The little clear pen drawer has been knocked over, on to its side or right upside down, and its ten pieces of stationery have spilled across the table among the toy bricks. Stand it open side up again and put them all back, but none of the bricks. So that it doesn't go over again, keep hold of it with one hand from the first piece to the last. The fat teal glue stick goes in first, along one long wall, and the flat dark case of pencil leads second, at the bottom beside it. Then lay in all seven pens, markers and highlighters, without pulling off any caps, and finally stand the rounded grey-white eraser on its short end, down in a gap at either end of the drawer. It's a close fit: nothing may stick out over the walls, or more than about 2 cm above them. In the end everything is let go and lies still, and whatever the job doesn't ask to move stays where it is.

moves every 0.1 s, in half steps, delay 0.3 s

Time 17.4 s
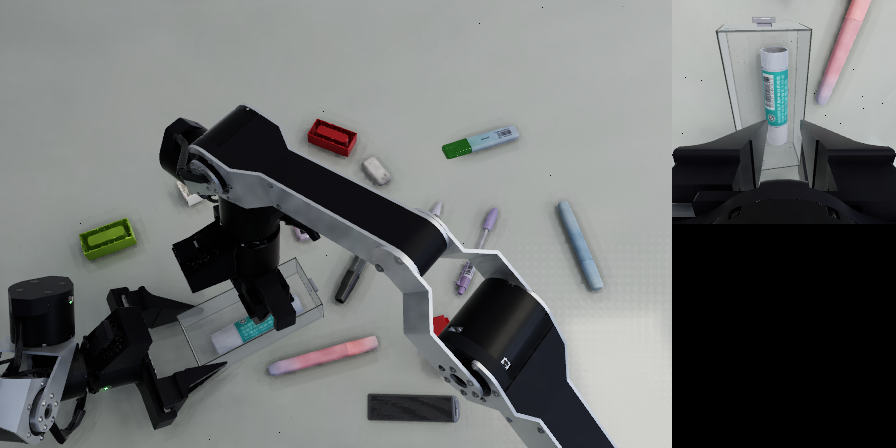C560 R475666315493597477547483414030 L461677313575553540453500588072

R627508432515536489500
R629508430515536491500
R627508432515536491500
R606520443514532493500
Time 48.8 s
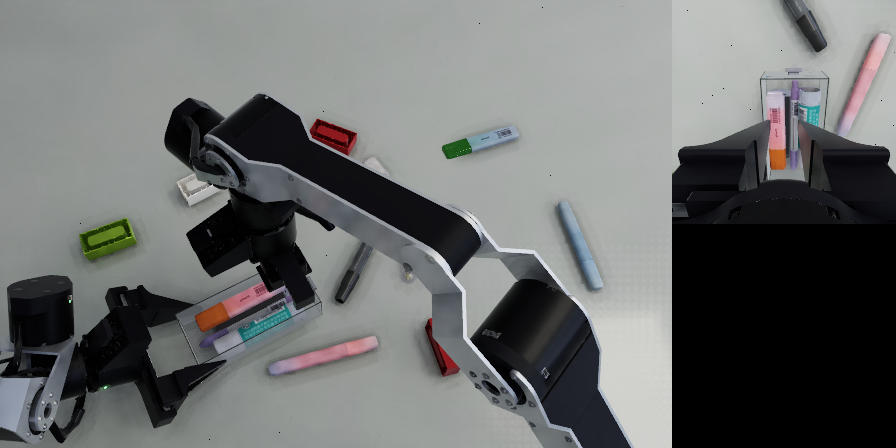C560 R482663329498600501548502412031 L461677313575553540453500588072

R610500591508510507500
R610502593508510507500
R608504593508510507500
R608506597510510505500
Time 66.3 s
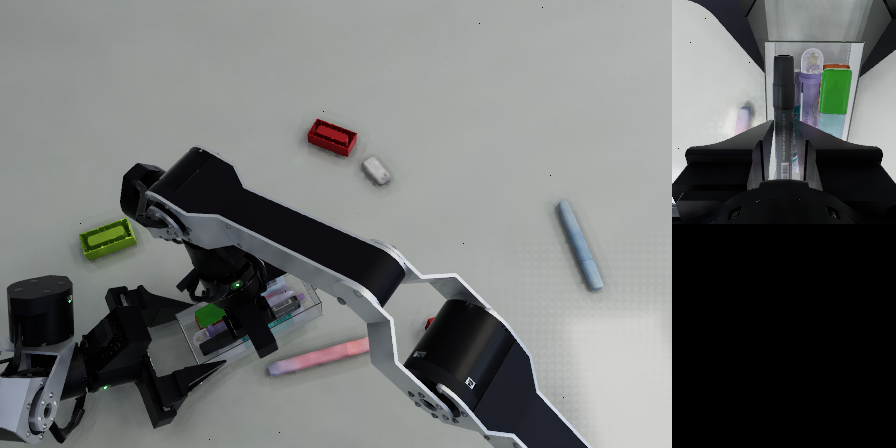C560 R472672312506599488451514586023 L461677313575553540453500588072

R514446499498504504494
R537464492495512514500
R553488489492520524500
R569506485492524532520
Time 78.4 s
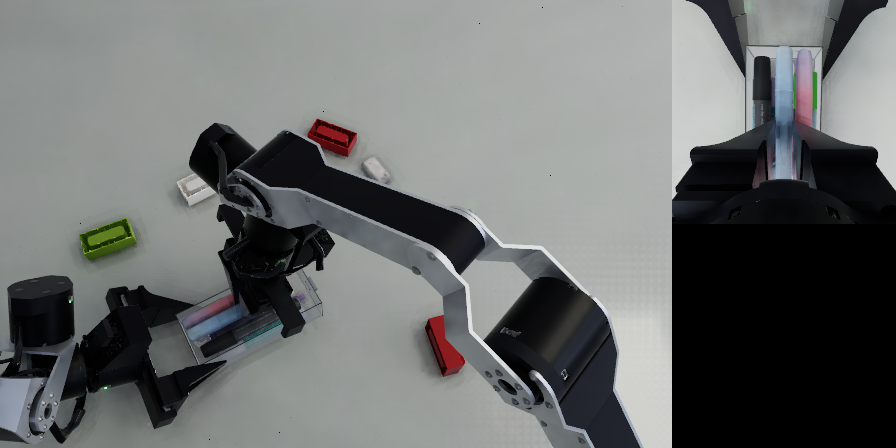C560 R470670317471594483450500586014 L461677313575553540453500588072

R500484496
R498468500
R510452505504496504500
R519442513509492509500
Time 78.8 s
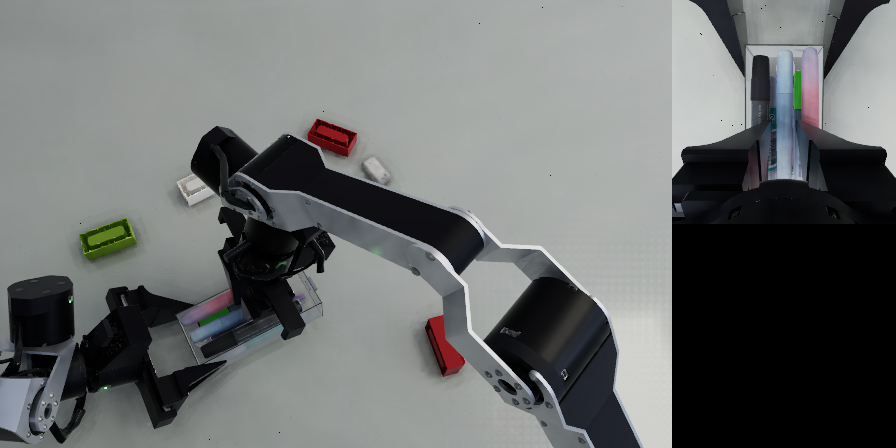C560 R471671316471594483450501587021 L461677313575553540453500588072

R548462533529472516500
R573488551547456523500
R590508562559450520528
R596512566567448516528
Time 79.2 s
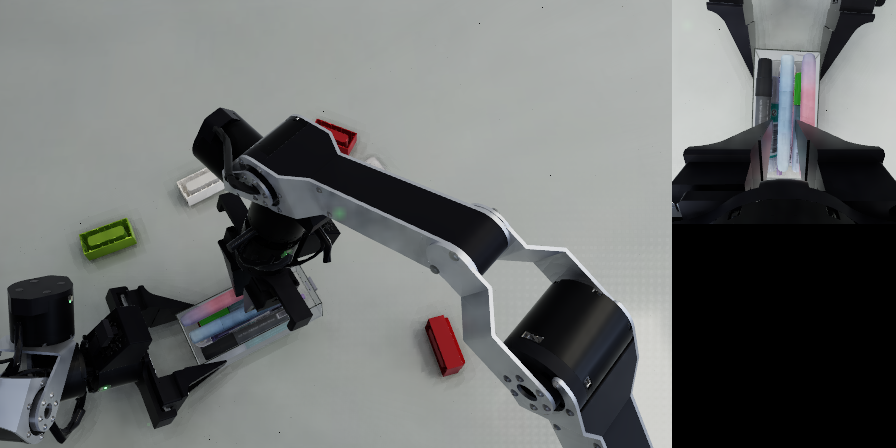C560 R473664318468594486444493583020 L461677313575553540453500588072

R594512568572448509517
R596512570576450501500
R594512568579452491500
R594514568579454485500
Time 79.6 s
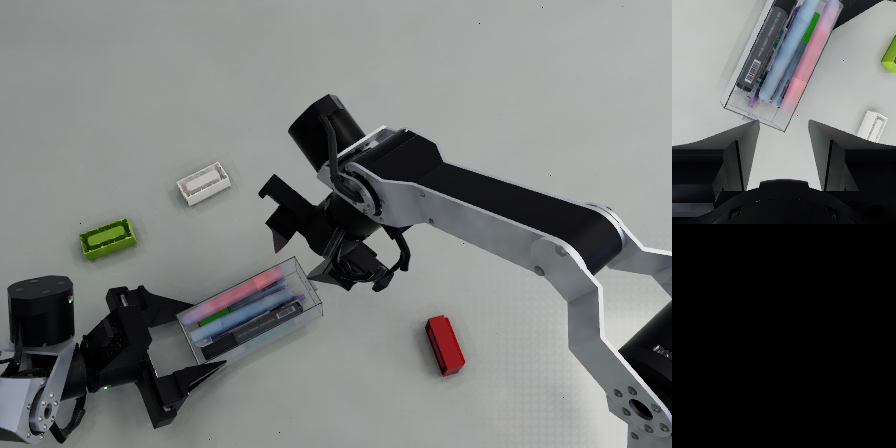C560 R488665331455589511421455543046 L461677313575553540453500588072

R592514568580458475500
R594514570580462469500
R582524562572468465500
R572534557563476464500
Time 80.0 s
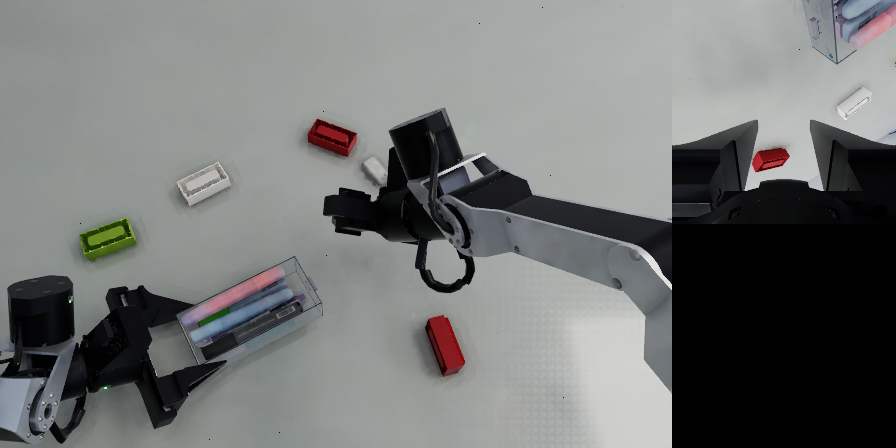C560 R505666347451577542413455481047 L461677313575553540453500588072

R546544533538488476500
R525542516519496487500
R512526505509498493500
R506514500
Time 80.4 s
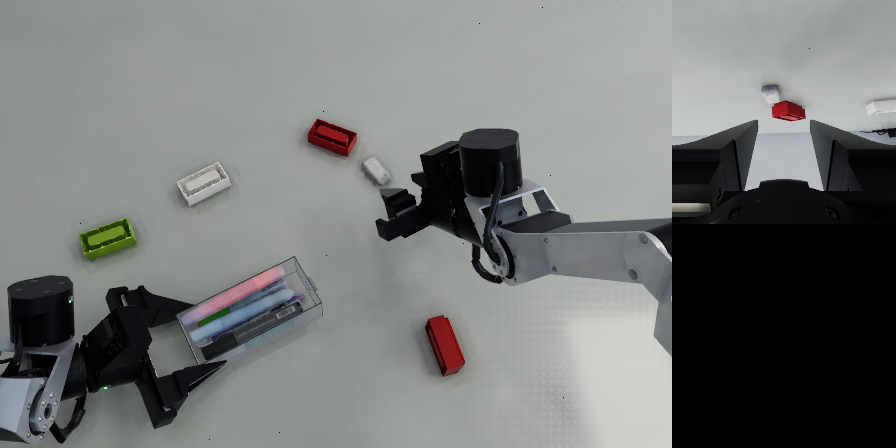C560 R519668360454560566415493447047 L461677313575553540453500588072

R504504500
hold
hold
hold
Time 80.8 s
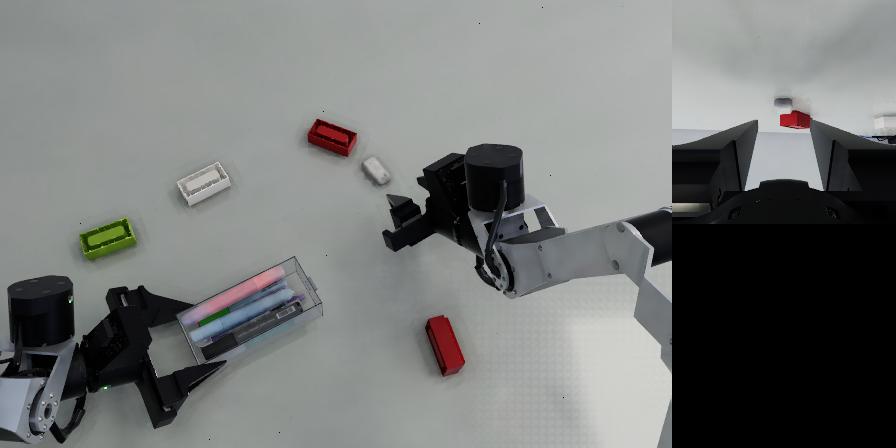C560 R520672361455558568416500446047 L461677313575553540453500588072

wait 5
R493508508
R487516517
R474532534498498502500
R463536552
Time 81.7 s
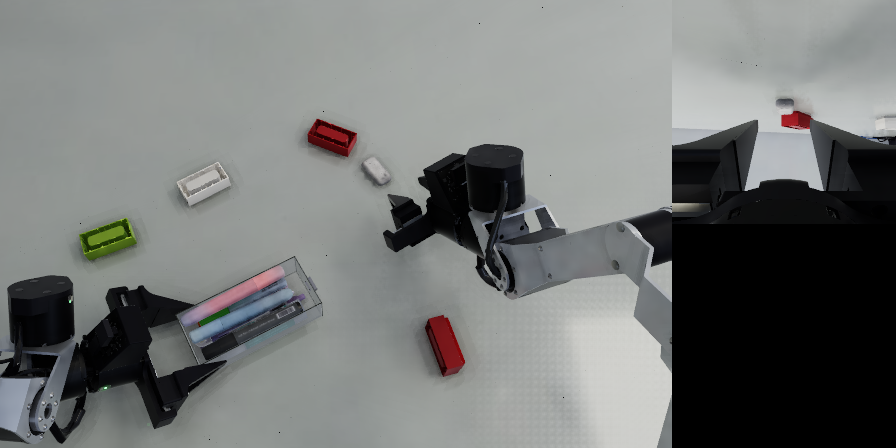C560 R521673361456558569416500446047 L461677313575553540453500588072

R465534544500498502494
R472526530500498502494
R485512517500500502486
R493502508500500502486
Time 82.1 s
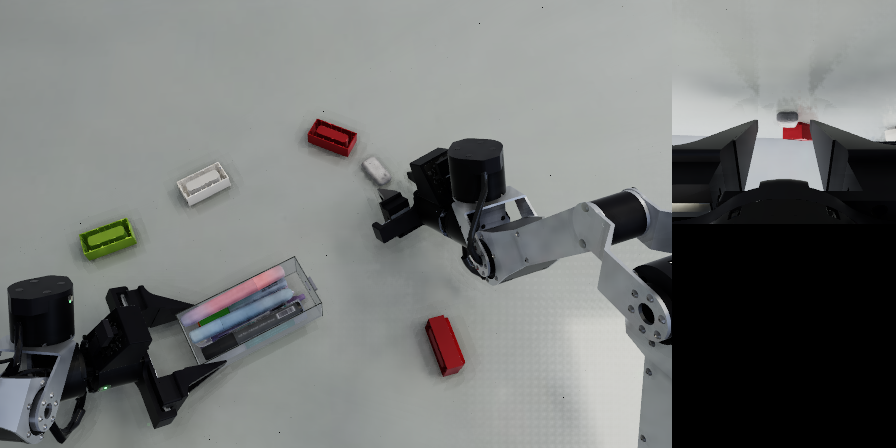C560 R517679368456558568416501445047 L461677313575553540453500588072

R496502500500500500486
R496502500500500500486
R496496502500500502486
R498492502500500502487
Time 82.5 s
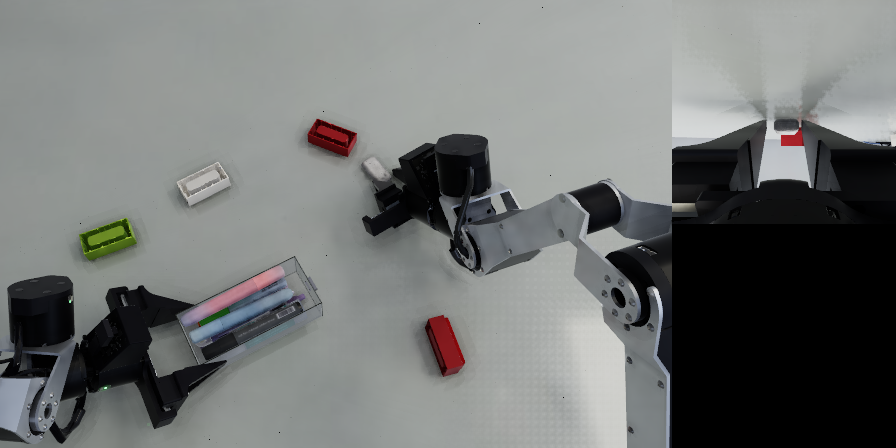C560 R515681371455557569417501445030 L461677313575553540453500588072

R498456504502500502489
R496420504504500502490
R484392497493502510494
R477384490481506519494
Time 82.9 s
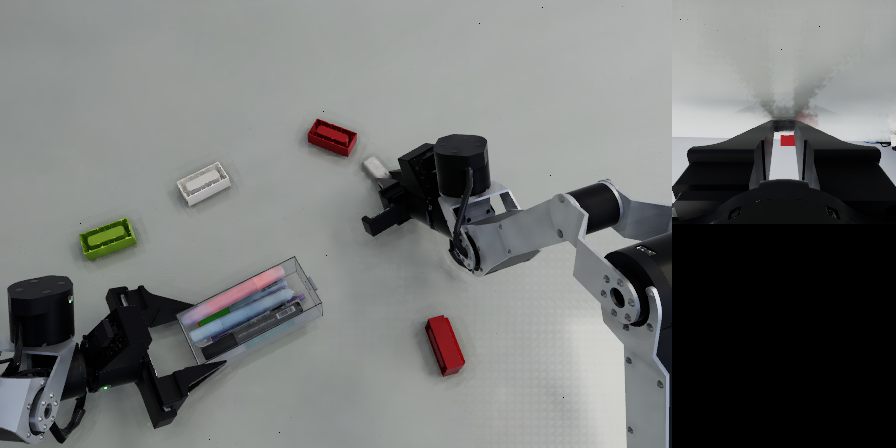C560 R515680371455558568417501445017 L461677313575553540453500588072

R460410471456514529493
R449438457436522536490
R442460444424528535490
R442466444420532531490
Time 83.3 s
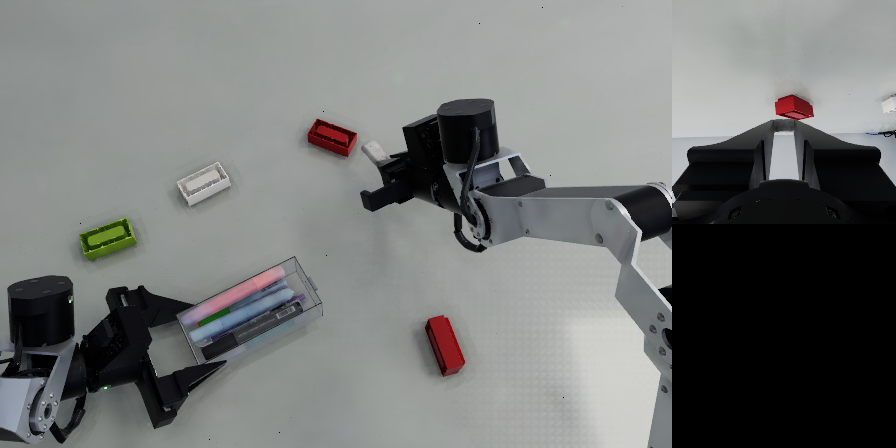C560 R513667368454564562414486450017 L461677313575553540453500588072

R442470442416536525490
R444474442415540518490
R444480440413544508490
R444480440414546502490
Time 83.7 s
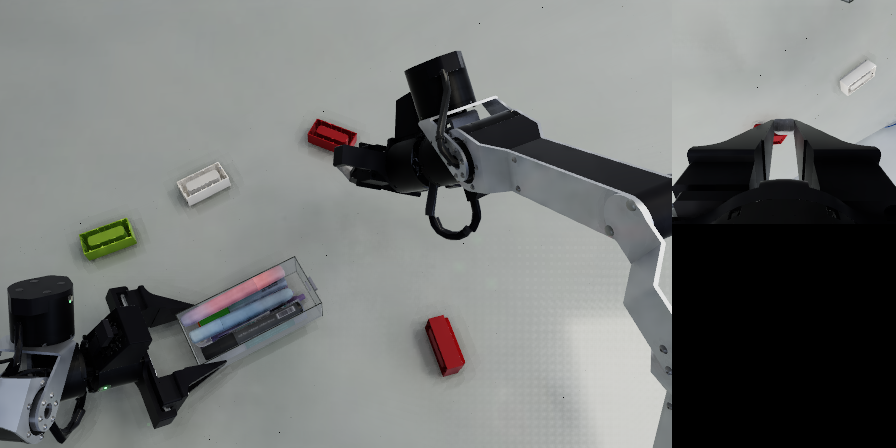C560 R503661356448579532415448492017 L461677313575553540453500588072

R442480438412550494490
R444482436411552488490
R452494443423546485490
R461506451437538482490
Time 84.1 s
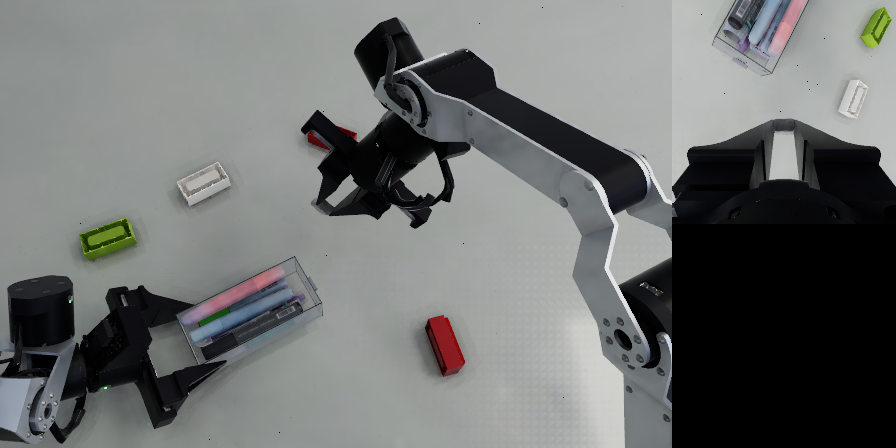C560 R493657342449586496427459554017 L461677313575553540453500588072

R478516468461524487490
R487518483480510493490
R495508492490504497490
R496500496
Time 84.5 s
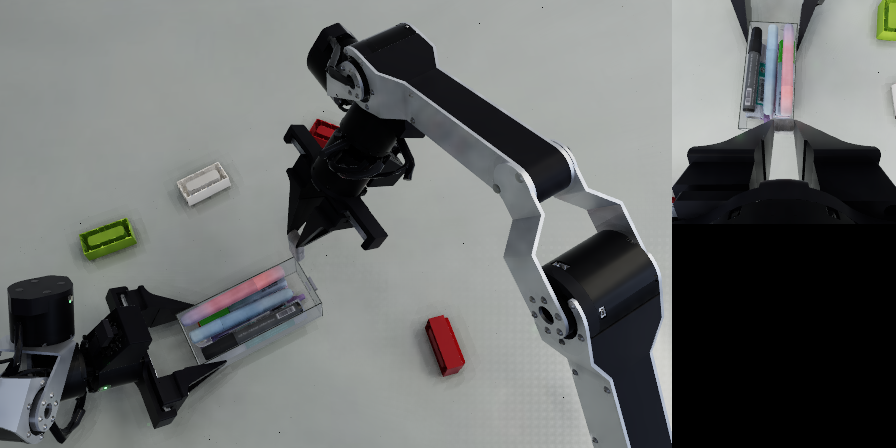C560 R485656331453583469448502585017 L461677313575553540453500588072

R496496498
R496494500
R496494500
R496496498
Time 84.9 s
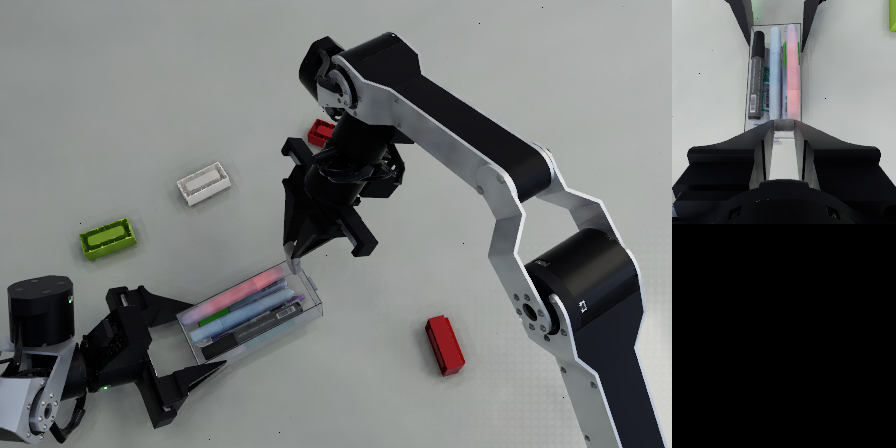C560 R485659330454582465450509586017 L461677313575553540453500588072

hold
hold
hold
R500504500
R502510500500500496490
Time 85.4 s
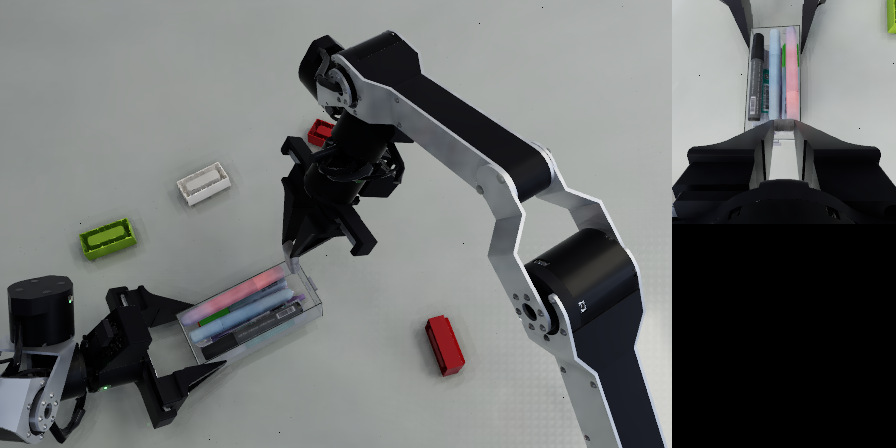C560 R484658330454581465450509586017 L461677313575553540453500588072

R504528498
R504544498498500494490
R504554496
R502556498
R500544498
R500532500502500498490
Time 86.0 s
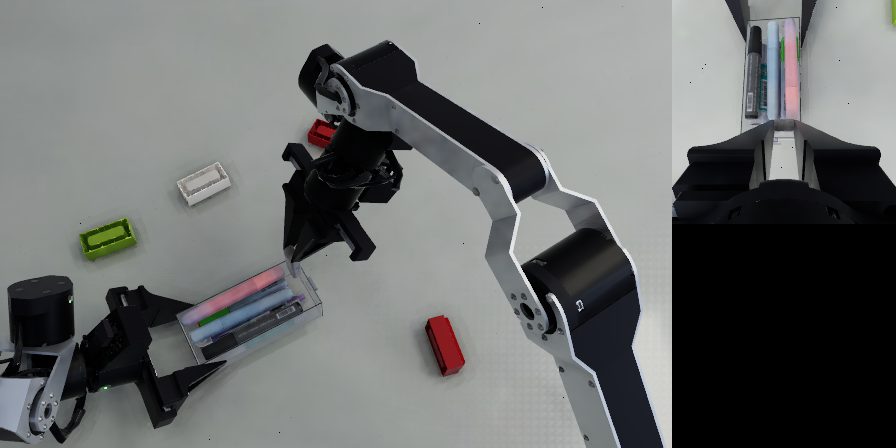C560 R484663330455582465451510587017 L461677313575553540453500588072

R500518500
R502508498
hold
hold
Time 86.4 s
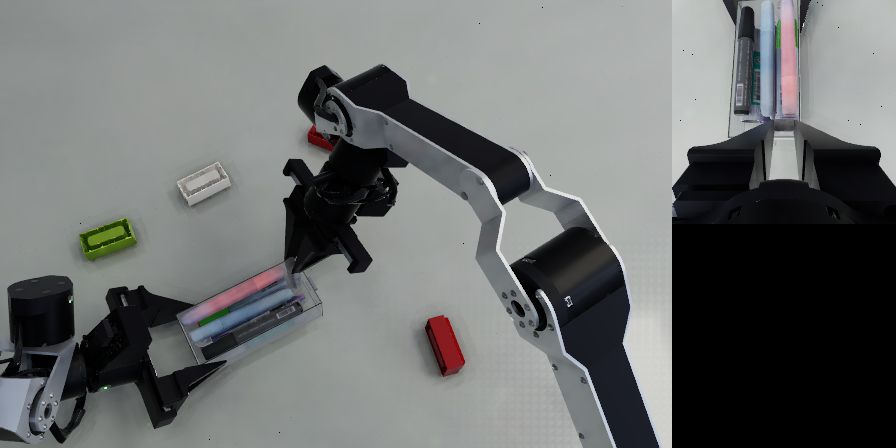C560 R484670330455582465451510587017 L461677313575553540453500588072

hold
hold
hold
hold
R500500502500500500514
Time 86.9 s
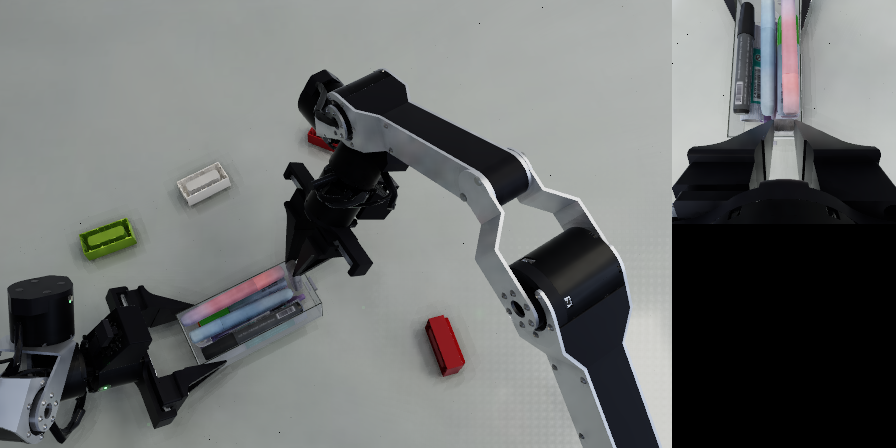C560 R484671329455582465451511587017 L461677313575553540453500588072

R500500502500500500513
R502500502500500500510
R497500508
R505480518504500502500
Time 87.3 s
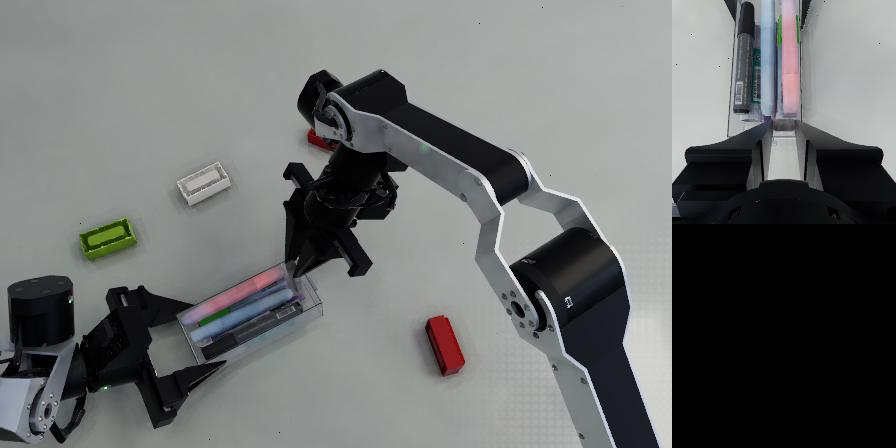C560 R485670329456582464451511586023 L461677313575553540453500588072

R514460529506500504500
R530422536
R540394535
R530400524500500500500
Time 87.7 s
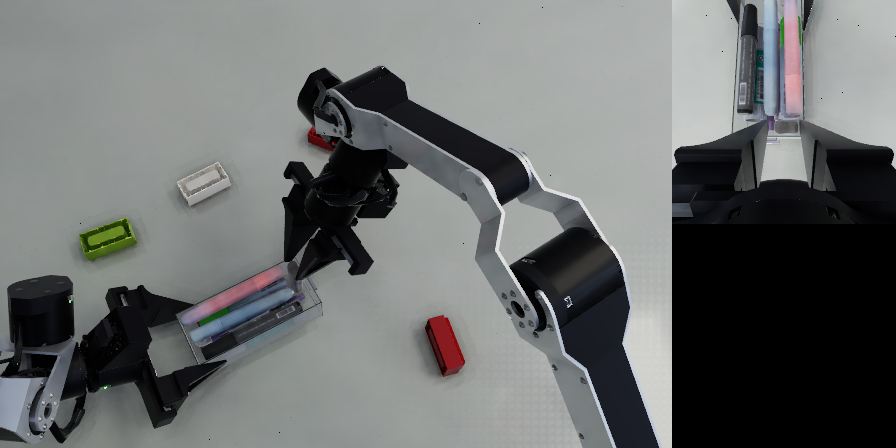C560 R485669330456582465451510586028 L461677313575553540453500588072

R521424511498500500500
R510466501
R504496498
R500506498
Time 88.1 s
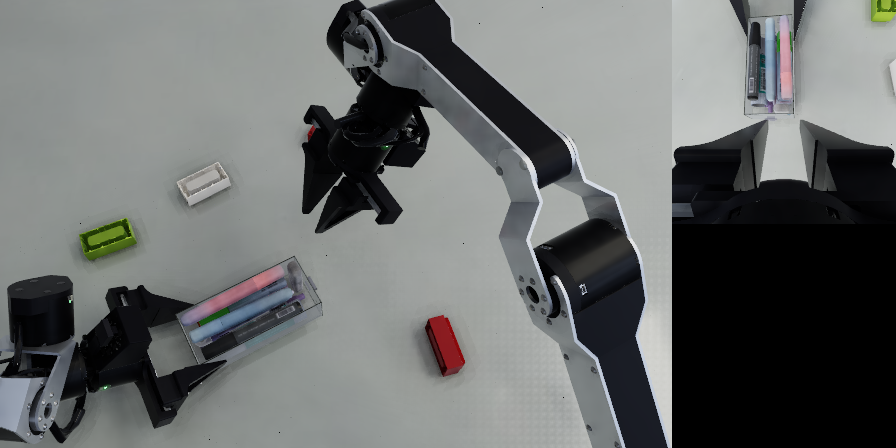C560 R491650336455583467452508587029 L461677313575553540453500588072

R502504496
R502504496
R502500496
hold
